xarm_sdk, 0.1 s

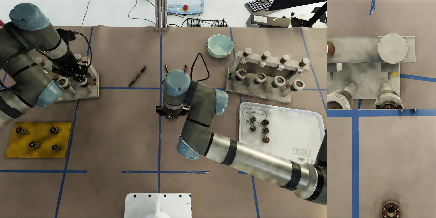R 442 -61 40, 0 0 -100, -2 -100 0, 39. L 578 332 144, 0 0 -100, 12 -99 0, 25. Camera 186 -21 802, 35 0 -93, 0 -100 0
right.set_servo_cartesian([442.1, -60.9, 40.2, 179.8, 0.2, -0.9])
right.set_gripper_position(380)
left.set_servo_cartesian([577.5, 332.2, 144.5, -179.9, 0.0, 7.1])
left.set_gripper_position(242)

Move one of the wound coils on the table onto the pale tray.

right.set_servo_cartesian([453.0, -61.5, 21.8, 179.8, 0.1, -1.0])
right.set_gripper_position(385)
left.set_servo_cartesian([577.3, 332.5, 144.6, -179.9, 0.0, 7.1])
left.set_gripper_position(0)
